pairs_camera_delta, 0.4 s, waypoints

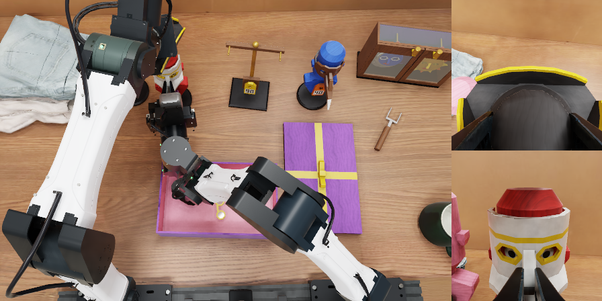R -124 -139 829, -13 -96 23, 99 -12 5, 9. L -143 -222 713, -8 -44 89, 99 -13 2, 52. Camera 899, 0 -33 -94

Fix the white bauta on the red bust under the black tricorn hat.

R: rotation rx=+0.0 ry=+0.2 rz=+0.2 grip=-9 | L: position x=+11 y=-5 z=+19 rotation rx=-0.1 ry=-0.7 rz=-1.0 grip=-41
